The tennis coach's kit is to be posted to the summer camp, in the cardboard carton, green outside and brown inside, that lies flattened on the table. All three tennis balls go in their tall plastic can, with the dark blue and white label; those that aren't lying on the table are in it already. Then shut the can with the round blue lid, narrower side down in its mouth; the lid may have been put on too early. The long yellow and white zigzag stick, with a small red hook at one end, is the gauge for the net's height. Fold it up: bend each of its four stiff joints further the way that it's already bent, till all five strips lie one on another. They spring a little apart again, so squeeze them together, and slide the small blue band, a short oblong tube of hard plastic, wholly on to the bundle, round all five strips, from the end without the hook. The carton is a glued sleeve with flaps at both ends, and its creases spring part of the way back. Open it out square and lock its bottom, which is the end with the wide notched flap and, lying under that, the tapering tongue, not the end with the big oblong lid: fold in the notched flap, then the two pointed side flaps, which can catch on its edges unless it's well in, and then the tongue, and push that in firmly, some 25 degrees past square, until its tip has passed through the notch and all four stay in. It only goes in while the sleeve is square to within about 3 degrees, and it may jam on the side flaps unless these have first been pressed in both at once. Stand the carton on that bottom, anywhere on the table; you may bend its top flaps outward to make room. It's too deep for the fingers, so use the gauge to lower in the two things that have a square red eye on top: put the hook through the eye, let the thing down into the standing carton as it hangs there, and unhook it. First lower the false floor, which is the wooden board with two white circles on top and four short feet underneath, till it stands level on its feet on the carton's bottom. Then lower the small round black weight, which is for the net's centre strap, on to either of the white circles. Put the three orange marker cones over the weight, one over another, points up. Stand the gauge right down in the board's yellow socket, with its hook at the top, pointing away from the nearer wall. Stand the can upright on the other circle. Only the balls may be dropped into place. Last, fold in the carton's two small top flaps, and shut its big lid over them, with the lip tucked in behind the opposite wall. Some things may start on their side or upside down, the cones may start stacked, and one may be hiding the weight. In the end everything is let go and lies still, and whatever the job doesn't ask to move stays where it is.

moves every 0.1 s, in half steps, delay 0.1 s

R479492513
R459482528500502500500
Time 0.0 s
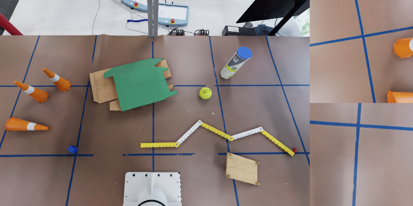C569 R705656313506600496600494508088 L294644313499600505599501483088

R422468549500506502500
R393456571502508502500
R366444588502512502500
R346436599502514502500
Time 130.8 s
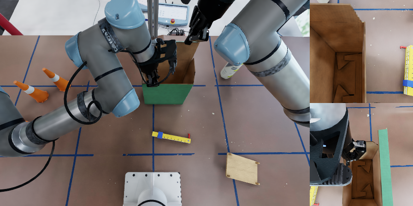C569 R529596341475597500500500600001 L504632324525597500500500400031

L514554497
L510538498
L506522498500500502470
L502514498500500502470
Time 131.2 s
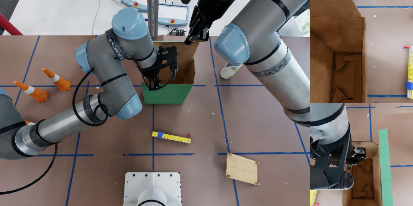C569 R529596341475597500500500600001 L505638324525597500500500400031

L502508498500500502470
hold
L500500498500500500483
hold
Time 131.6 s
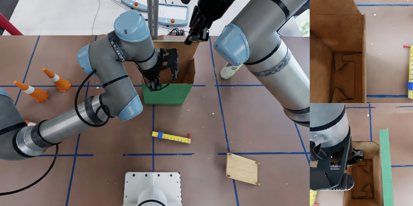C569 R529596341475597500500500600001 L506640324524597500500500400004

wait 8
R500520504
R500542506
R499550526
R500552544
R501540566
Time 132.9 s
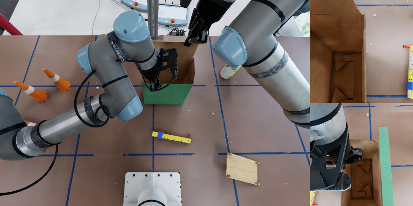C569 R529599342474597500500500600001 L505640324524597500500500400004

R501526580
R502520592
R500512598
R500516600
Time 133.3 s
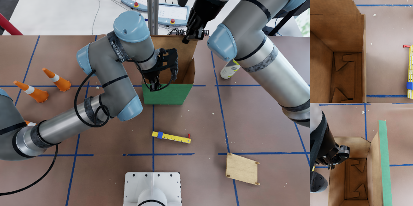C569 R529604351475597500500500600001 L505640324524597500500500400004

R500520600
R499516576
R500512552
R499506530
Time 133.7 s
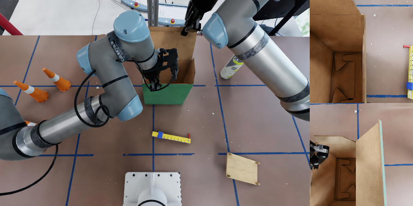C569 R529606362475597500500500600001 L506640324524597500500500400004

R501502516
R500498510
R500498506
R500496504
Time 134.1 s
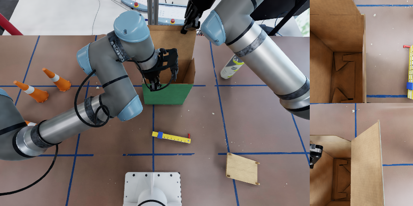C569 R529607364475597500500500600001 L506640324524597500500500400004

hold
hold
hold
R499502520
R500508540
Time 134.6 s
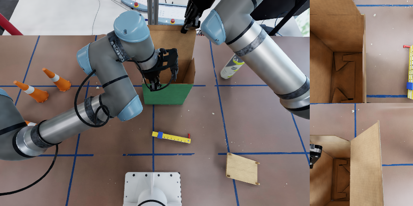C569 R529607365475597500500500600001 L506640324524597500500500400004

R499484534
R499458522
R500440508
R500432496
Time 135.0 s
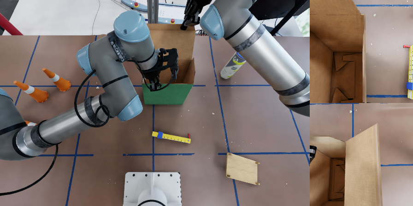C569 R529605368475597500500500600001 L506640324524597500500500400004

R500446494 L500500500500500500526
R500462494 L500500500500500500526
R500478496 L500500500500500500526
R500488496 L500500500500500500526
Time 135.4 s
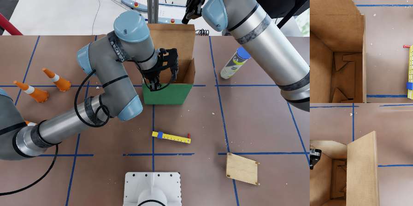C569 R529599368475597500500500600001 L506640324524597500500500400010

R500494498 L500500500500500500515
hold
hold
hold
